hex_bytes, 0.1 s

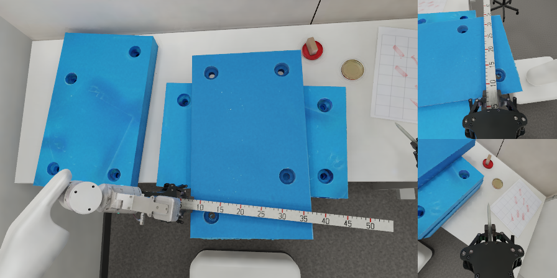R 403 704 115, -23 73 64, 77 -26 58, 8. L -134 730 -18, 69 72 -7, -10 0 -99, 24. Camera 894, -11 98 19, 99 11 0

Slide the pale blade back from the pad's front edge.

7CA8318327E2812885FFF7A078F7A27DF804810FFF
